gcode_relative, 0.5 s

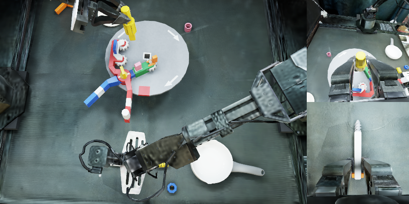R -188 51 12, 3 29 -96, 100 -7 1, 13. L 112 47 283, -2 -91 -41, -99 -5 16, 18. Camera -263 -23 776, 33 1 -95, 2 -100 0

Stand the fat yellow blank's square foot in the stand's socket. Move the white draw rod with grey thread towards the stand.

T1 G91 G1 X-0.9 Y1.1 Z0.4 A0.2 B0.0 C-0.1 S0.0
T2 G91 G1 X-7.6 Y-22.2 Z-63.8 A6.1 B-5.0 C-4.9 S0.0
